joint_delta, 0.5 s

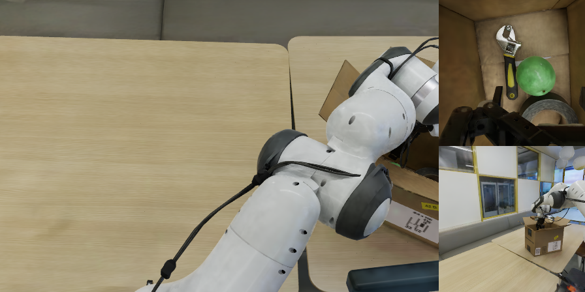R joints -34 58 -6 -61 13 115 77, 614 -445 191, 2 13 -99, 86 -51 -5, 86. Camera -196 -58 1300, 57 5 -82, 9 -100 0

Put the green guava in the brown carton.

R501415487550493350520499
